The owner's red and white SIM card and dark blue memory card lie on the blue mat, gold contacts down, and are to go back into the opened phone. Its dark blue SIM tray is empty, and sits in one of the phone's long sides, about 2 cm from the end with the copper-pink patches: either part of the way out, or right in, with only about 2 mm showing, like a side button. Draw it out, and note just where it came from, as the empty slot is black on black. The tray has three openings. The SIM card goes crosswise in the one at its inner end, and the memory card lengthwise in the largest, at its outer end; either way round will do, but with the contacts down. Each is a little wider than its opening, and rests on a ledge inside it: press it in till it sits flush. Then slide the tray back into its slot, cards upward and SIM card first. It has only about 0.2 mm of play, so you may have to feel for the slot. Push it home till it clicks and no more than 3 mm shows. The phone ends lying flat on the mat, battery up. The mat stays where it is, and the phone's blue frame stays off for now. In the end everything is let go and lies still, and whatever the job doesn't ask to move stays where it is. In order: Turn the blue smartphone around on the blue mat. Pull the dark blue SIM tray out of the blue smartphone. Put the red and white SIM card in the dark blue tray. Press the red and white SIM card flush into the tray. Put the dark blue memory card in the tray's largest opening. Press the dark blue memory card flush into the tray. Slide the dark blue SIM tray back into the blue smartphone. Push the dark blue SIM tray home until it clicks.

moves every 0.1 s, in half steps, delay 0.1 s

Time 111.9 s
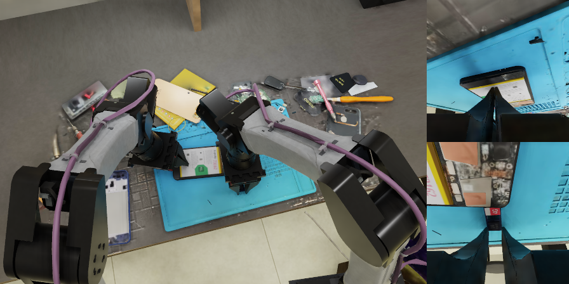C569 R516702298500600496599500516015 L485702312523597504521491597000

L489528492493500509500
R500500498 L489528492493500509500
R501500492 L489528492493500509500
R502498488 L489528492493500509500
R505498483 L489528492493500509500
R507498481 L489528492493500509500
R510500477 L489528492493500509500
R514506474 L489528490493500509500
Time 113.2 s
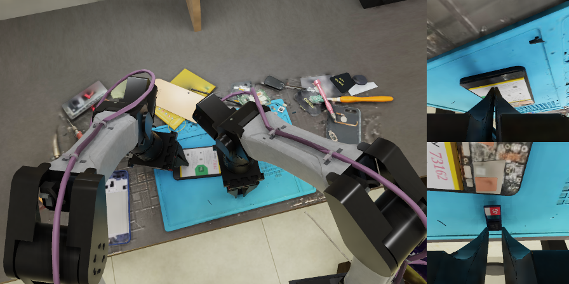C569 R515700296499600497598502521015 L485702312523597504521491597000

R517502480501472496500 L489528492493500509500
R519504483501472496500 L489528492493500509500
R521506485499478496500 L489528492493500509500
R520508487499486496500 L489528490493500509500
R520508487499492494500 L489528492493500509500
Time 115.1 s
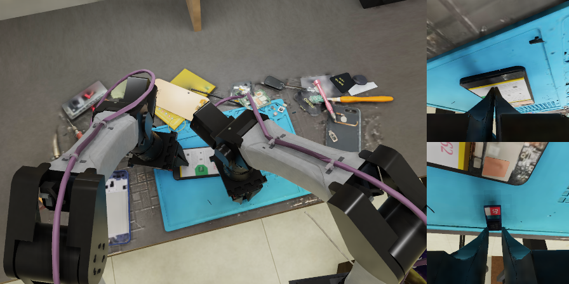C569 R517700293500600498593500538014 L485702312523597504521491597000

R498508516 L489528492493500509500
R497512518 L489528492493500509500
R497516520 L489528492493500509500
R497516518 L489528492493500509500
R500514516 L489528492493500509500
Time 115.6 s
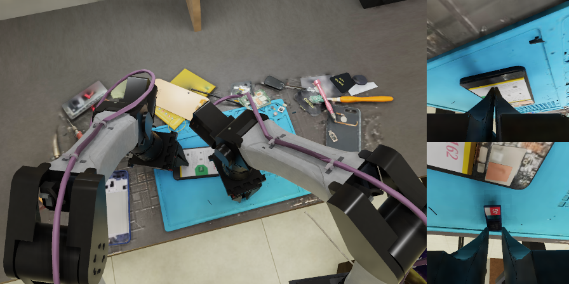C569 R516700293499600499592501539014 L485702312523597504521491597000

R500512516 L489528492493500509500
R498510516 L489528492493500509500
R500510516 L489528492493500509500
R498510516 L489528492493500509500
R500508512 L489528492493500509500
R499504508 L489528492493500509500
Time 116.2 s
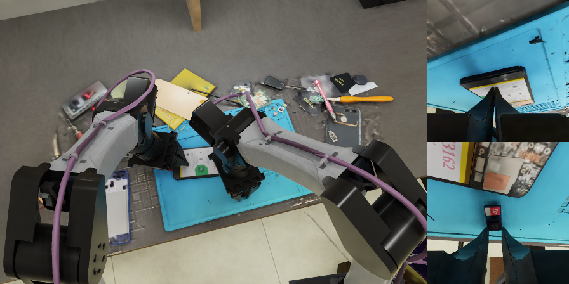C569 R516702295500600498592500538014 L485702312523597504521491597000

R499500504 L489528492493500509500
L489528492493500509500
L489528492493500509500
L489528492493500509500
L489528492493500509500
L489528492493500509500
R499502504 L489528492493500509500
R501502506 L489528492493500509500
R501502508 L489528490493500509500
R501502508 L489528492493500509500
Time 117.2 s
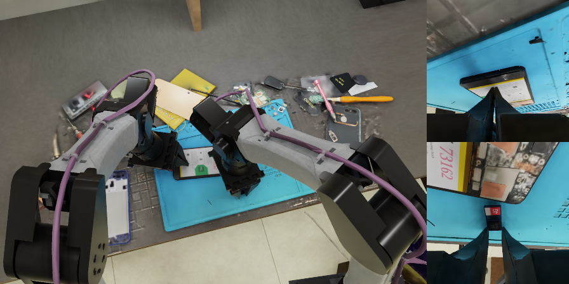C569 R516702296500600498593500537014 L485702312523597504521491597000

R501502508 L489528492493500509500
R501502506 L489528492493500509500
R499500506 L489528492493500509500
R499500506 L489528492493500509500
R499498504 L489528492493500509500
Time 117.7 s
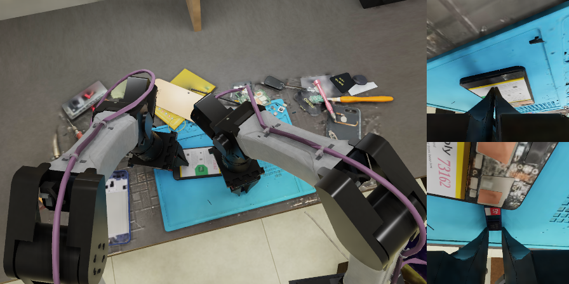C569 R516702298500600498593500538014 L485702312523597504521491597000

R499498504 L489528492493500509500
R499498504 L489528492493500509500
R499498504 L489528492493500509500
R499496504 L489528492493500509500
R499496504 L489528492493500509500
R499496504 L489528492493500509500
R499496504 L489528492493500509500
R499498504 L489528492493500509500
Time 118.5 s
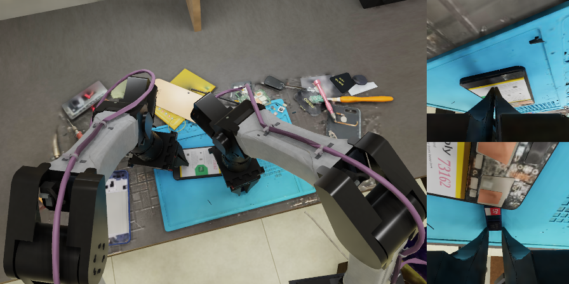C569 R516702298500600497593501538014 L486702312523597504521491597000

R499498504 L489528492493500509500
R499498504 L489528492493500509500
R499498504 L489528492493500509500
R499498504 L489528490493500509500
R499498504 L489528492493500509500
R499498504 L489528490493500509500
R499498504 L489528492493500509500
L489528492493500509500
L489528492493500509500
L487528492493500509500
L487528490493500509500
L489528490493500509500
L489528492493500509500
R500500500 L487528490493500509500
R501500496 L487528490493500509500
R499500496 L487528490493500509500
R499500496 L487528490493502509500
L487528490493502509500
L487528490493500509500
L487528490493500509500
L487528490493502509500
L487528490493500509500
L487528490493500509500
L487528490493500509500
L487528490493500509500
L487528490493502509500
L487528490493500509500
L487528490493500509500
L487528490493500509500
R500500498498506502500 L487528490493500509500
R500500498498514502500 L487528490493502509500
R501500496498518502500 L487528490493500509500
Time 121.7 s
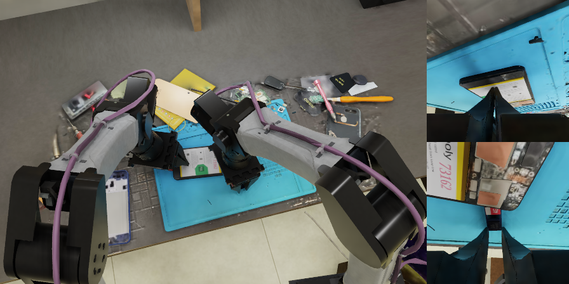C569 R516702299500600498593500537014 L486702312524597504520491598000

R501500496498522502500 L487528490493500509500
R501500496498526502500 L487528490493502509500
R501500496498528502500 L487528490493500509500
R503500496498530502500 L487528490493500509500
R502500498498530500500 L487528490493500509500
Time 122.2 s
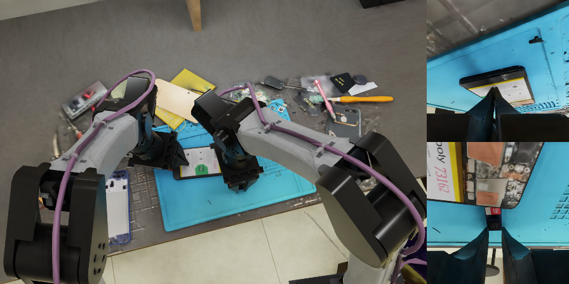C569 R515702299500600498597500526014 L486702312524597504520491598000

R504502499500524500500 L487528490493502509500
R504502499500516500500 L487528490493500509500
R506502499500512500500 L487528490493500509500
R508502499500508500500 L487528490493500509500
R508502499500508500500 L487528490493500509500
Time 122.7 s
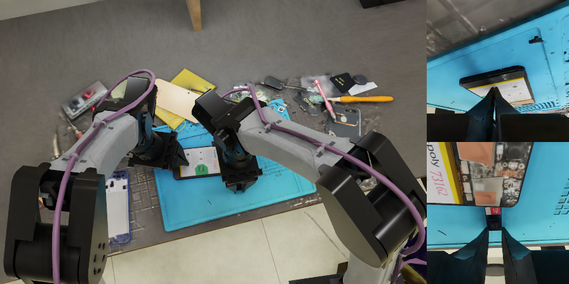C569 R515702298500600498598500518014 L486702312524597504520491598000

R508502499500506500500 L487528490493502509500
R508502499 L487528490493502509500
R508502499 L487528490493502509500
R508500499 L487528490493500509500
R506500499 L487528490493500509500
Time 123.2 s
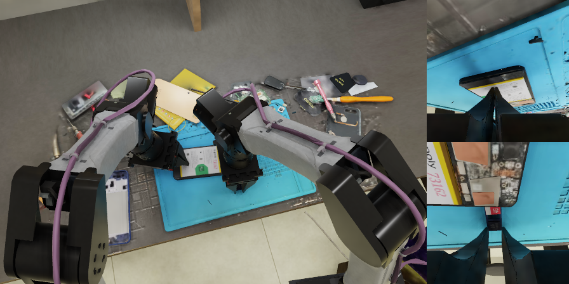C569 R515702299500600497599501516014 L486702312524597504520491598000

R506500499 L487528490493502509500
R507500497 L487528490493502509500
R505500497 L487528490493502509500
R504500501 L487528490493500509500
R503500509 L487528490493500509500
R500502512500502498500 L487528490493502509500
R498502516500504498500 L487528490493502509500
R495502517500508498500 L487528490493502509500
R493504521500510498500 L487528490493500509500
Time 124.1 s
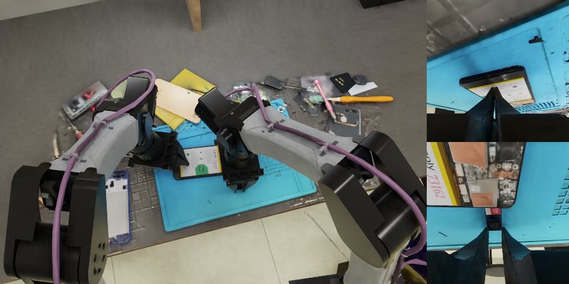C569 R515702299499600498599502514014 L486702312524597504520491598000

R493504521500508498500 L487528490493500509500
R495504519 L487528490493502509500
R495504519 L487528490493502509500
R495504519 L487528490493502509500
R495504519 L487528490493500509500
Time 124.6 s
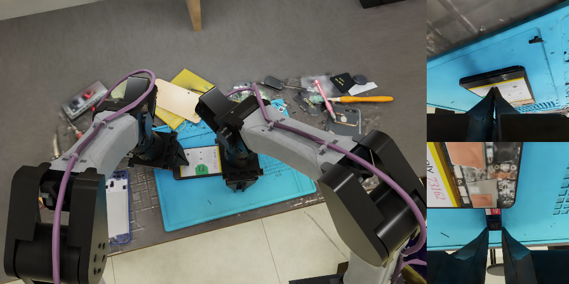C569 R515702299499600497599502512014 L486702312524597504520491598000

R495504519 L487528490493500509500
R498504516 L487528490493502509500
R498504514 L487528490493502509500
R498504512 L487528490493502509500
R498504510 L487528490493500509500
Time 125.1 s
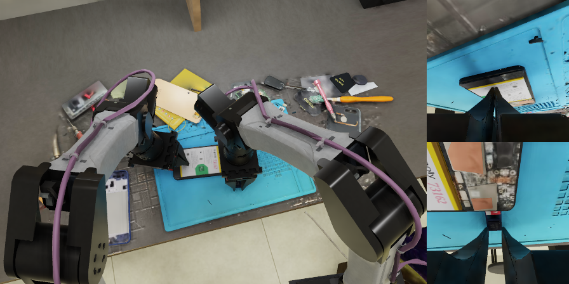C569 R514702300500600496599501511014 L486702312524597504520491598000

R499504508 L487528490493500509500
R499504504 L487528490493502509500
R501502494 L487528490493502509500
R502500486 L487528490493500509500
R502500486 L487528490493500509500
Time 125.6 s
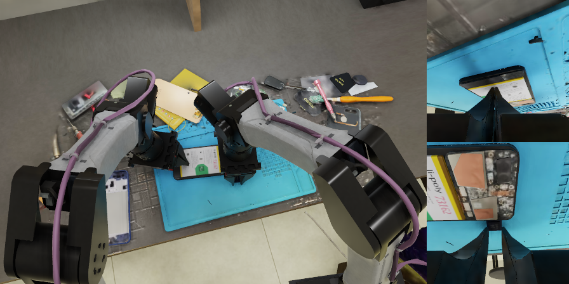C569 R514702303499600499600501510014 L486702312524597504520491598000

R502500486 L487528490493502509500
R502500488 L487528490493502509500
R502500488 L487528490493502509500
R499500494498498500509 L487528490493500509500
R498500498 L487528490493500509500
R498500502 L487528490493502509500
R497500506 L487528490493502509500
R495500509 L487528490493502509500
R496500514 L487528490493500509500
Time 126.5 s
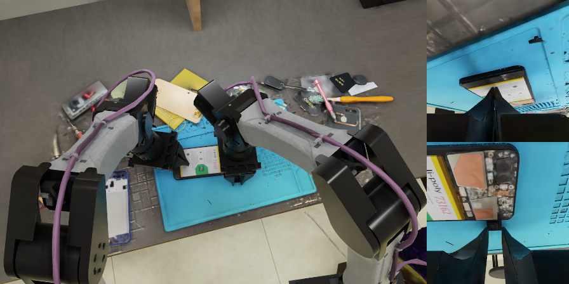C569 R514702303500600499600500510015 L486702312524597504520491598000

R496500516 L487528490493500509500
R495500519 L485528490493502509500
R495500517 L487528490493502509500
R496500516 L487528490493502509500
R496500514 L487528490493500509500
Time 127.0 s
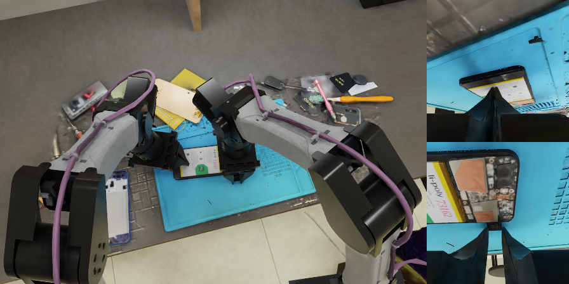C569 R514702304501600498599499510015 L486702312524597504520491598000

R496500514 L487528490493500509500
R496500510 L487528490493500509500
R497500508 L487528490493502509500
R497500506 L487528490493502509500
R497500506 L487528490493502509500
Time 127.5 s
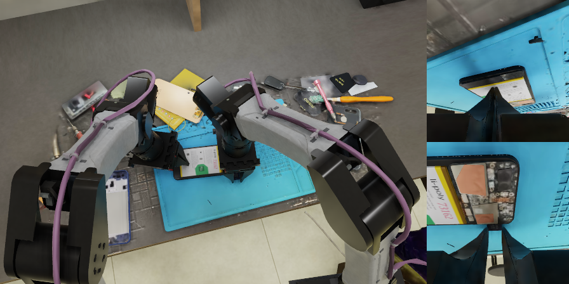C569 R514702305501600497599500511015 L486702312524597504520491598000

R497500504 L487528490493500509500
L487528490493500509500
L487528490493502509500
L487528490493502509500
L487528490493500509500
R497500504 L487528490493500509500
R497500506 L487528490493502509500
R497500508 L487528490493502509500
R499500508 L487528490493502509500
L487528490493500509500
L487528490493500509500
